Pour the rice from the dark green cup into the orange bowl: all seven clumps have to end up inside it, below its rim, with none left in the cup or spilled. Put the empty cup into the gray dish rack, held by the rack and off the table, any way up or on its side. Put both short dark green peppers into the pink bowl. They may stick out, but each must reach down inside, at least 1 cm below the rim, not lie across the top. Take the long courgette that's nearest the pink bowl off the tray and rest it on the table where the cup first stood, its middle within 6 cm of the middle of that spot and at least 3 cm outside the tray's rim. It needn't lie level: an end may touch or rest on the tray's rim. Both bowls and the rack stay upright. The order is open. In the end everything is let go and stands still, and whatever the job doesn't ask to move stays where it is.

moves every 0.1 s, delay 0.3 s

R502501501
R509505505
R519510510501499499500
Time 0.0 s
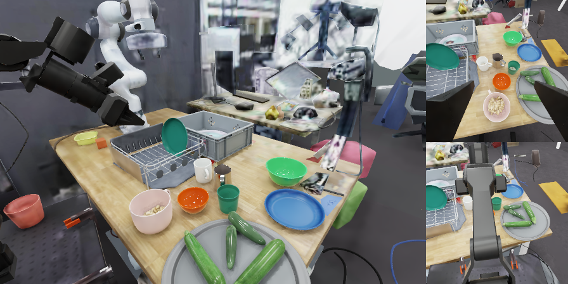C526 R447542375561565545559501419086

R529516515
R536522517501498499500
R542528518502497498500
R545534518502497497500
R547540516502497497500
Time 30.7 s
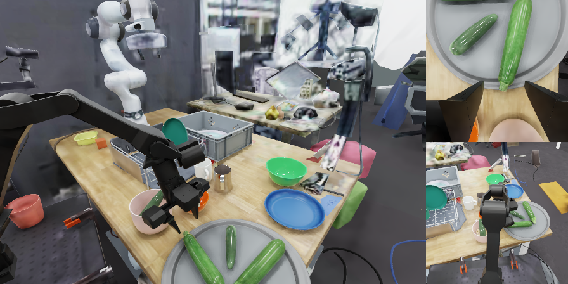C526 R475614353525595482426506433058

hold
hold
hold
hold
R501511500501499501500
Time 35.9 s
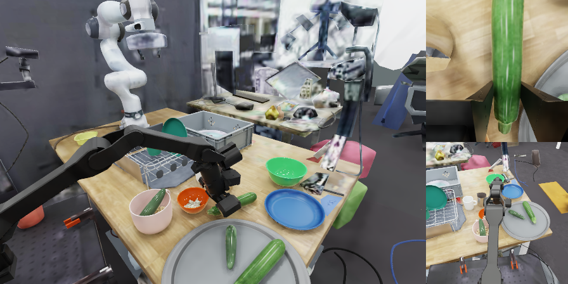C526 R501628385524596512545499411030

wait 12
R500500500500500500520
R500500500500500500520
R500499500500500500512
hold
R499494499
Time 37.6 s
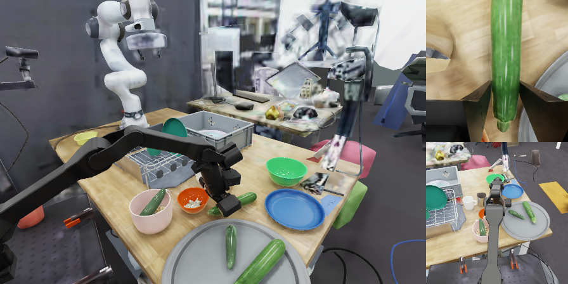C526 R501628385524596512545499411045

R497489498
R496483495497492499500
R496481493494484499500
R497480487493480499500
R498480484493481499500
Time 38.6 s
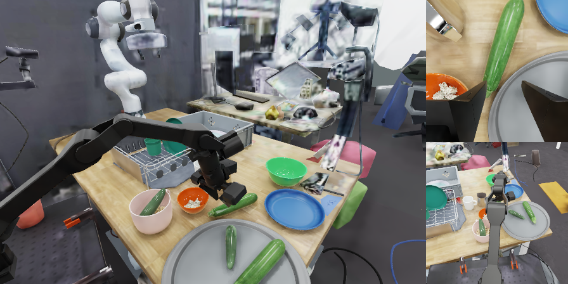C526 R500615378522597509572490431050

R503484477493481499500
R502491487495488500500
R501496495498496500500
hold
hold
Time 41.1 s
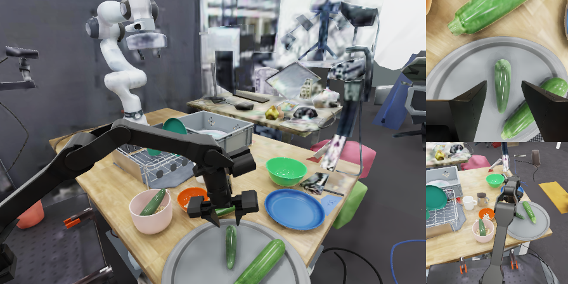C526 R503619358519598501598481490050

R502504500
R502498499
hold
hold
hold
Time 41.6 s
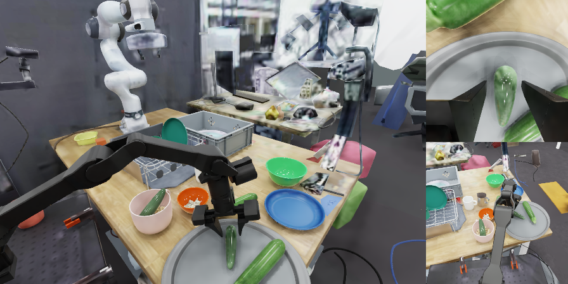C526 R505628358518598489598481490050

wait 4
R500500500500500500494
R500500500500500500494
R500499500500500500488
R500499500500500500488
R500499500500500500488
R500499500500500500488
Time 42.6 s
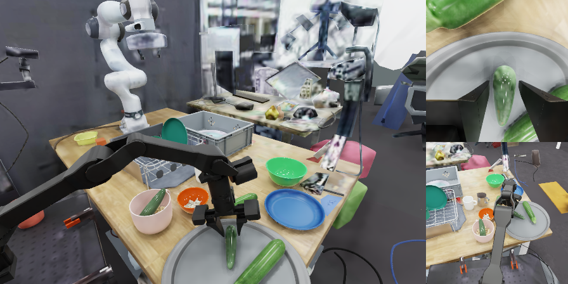C526 R505628358518598489598481490039

R499494500500500500494
R499489501500500500488
R485474506503501498488
R471462511505502495494
R462462515509505492488
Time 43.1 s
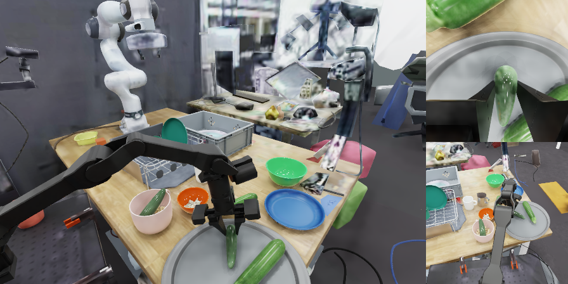C526 R505627358518598489598481490026

R461465516511508490494
R464471514513510490494
R468475512514511490494
R472478511515511491504
R473481511515510492500
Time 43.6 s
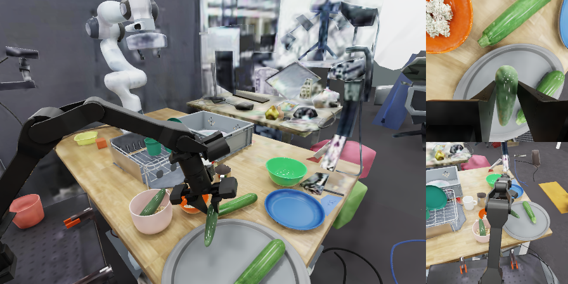C526 R490610364529596500594472479023

R475482510516510492500
R476483510517510493500
R478483509517509494500
R479483509517509494500
R480485509518508494500
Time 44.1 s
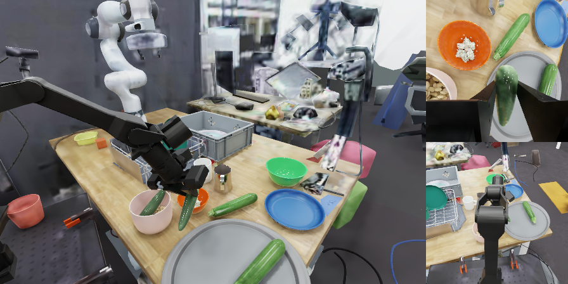C526 R476599370545588517582466454024

R480485508518508495500
R481486507519507496500
R481486508519506497500
R482486508519506497500
R482487507519506497500
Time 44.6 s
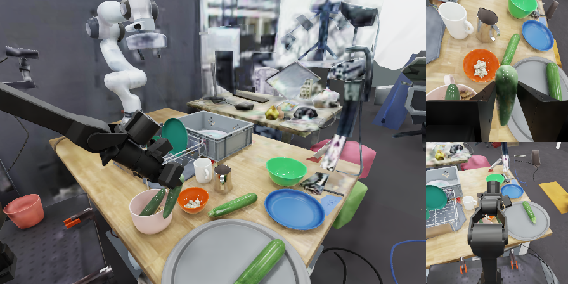C526 R466591373557575534570476433024

R482488507520505498500
R483487507520504498500
R490492504512502499500
R496498501504500500500
hold
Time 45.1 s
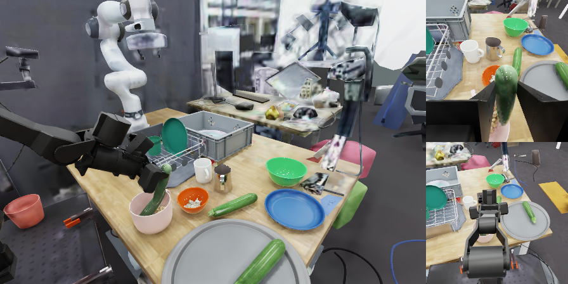C526 R457584377565558550562498422024

hold
hold
hold
R487488490500501500500
R473478479
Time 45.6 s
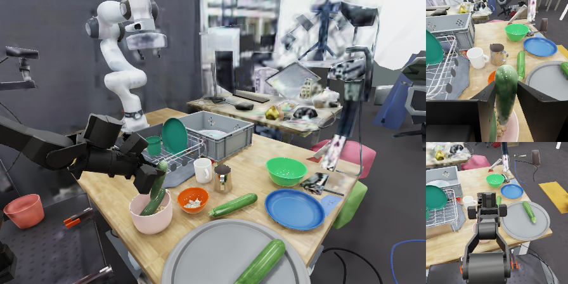C526 R456583378566554553561504421024

R480485484
R493496495
hold
hold
hold
R501509501496499501500
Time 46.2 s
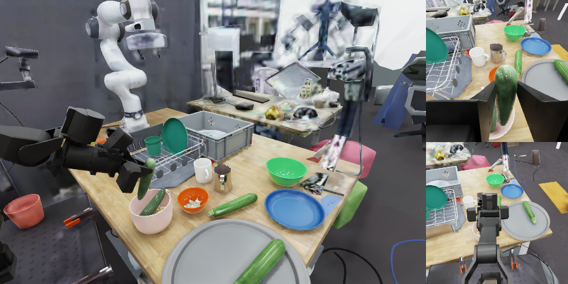C526 R449578372566554552560504420024

R501533500486493505500
R500558498477486510500
R495572495474482513500
R490567494477481513500
R490548494484486510500
R493524496493494506500
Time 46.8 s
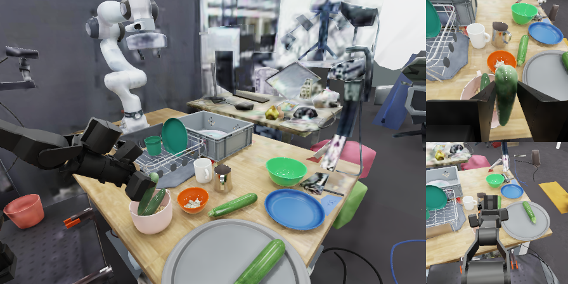C526 R449593372554570547570493429024

R494513496497499504500
R494509497498500504500
R495506497499500503500
R496504498
R497504499
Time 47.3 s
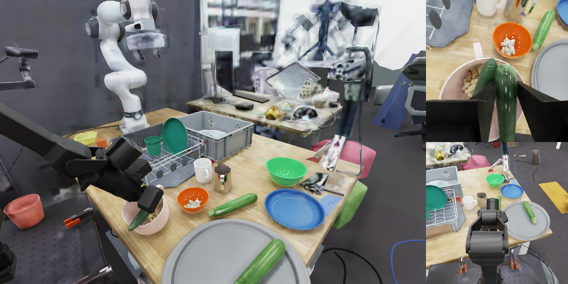C526 R448606371541581542581488443024

R497504499
R497504499
R497504498
R497504498
R497504499499500501519
R497503499499500501519
R497503499499500501512
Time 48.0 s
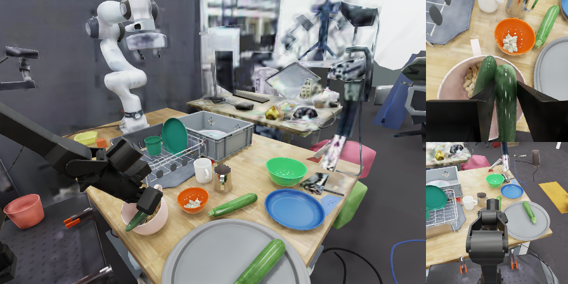C526 R447607371540582542581490443024

hold
R499494498
R496491495
R492477492
R488465490
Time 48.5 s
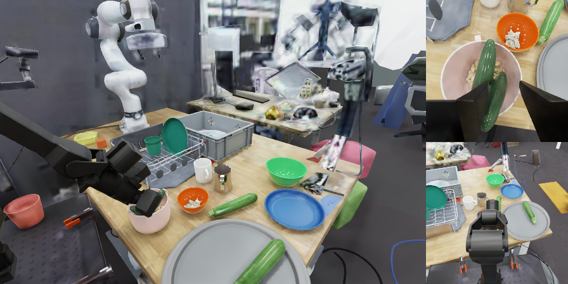C526 R446608370538583541582490443043

R488455491
R490451493
R495468496
R498489499
hold
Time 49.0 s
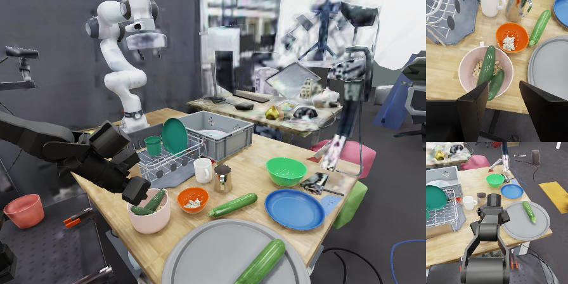C526 R442593366538583540581491442043

hold
hold
hold
hold
hold
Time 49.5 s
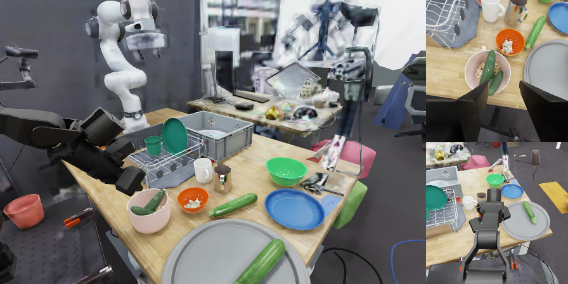C526 R441588366538583540581491443043

hold
hold
hold
hold
hold
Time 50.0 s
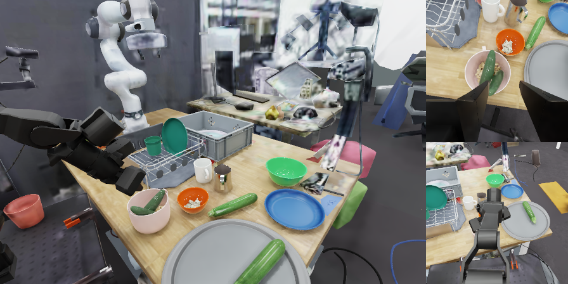C526 R441588366538583541581490443043

hold
hold
hold
hold
hold
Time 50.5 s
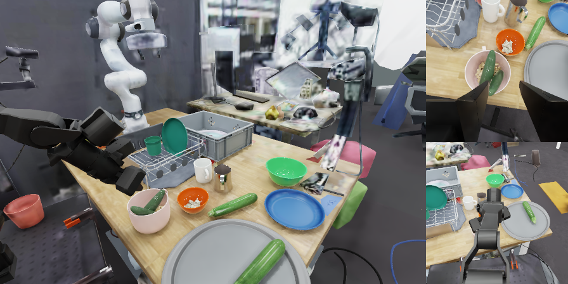C526 R441588366538583541581490443043

done
